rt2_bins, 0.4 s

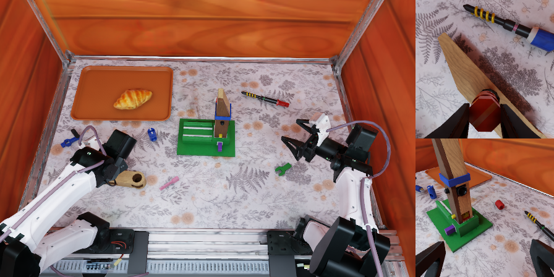R 288 -266 212, 65 72 -25, 74 -67 0, 77. L 202 298 115, 39 33 -86, 63 -77 -1, 25. Camera -146 5 957, 48 -2 -88, 0 -100 3

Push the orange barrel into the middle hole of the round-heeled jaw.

0 128 128 128 128 128 128 37 129 127 122 128 131 128 255
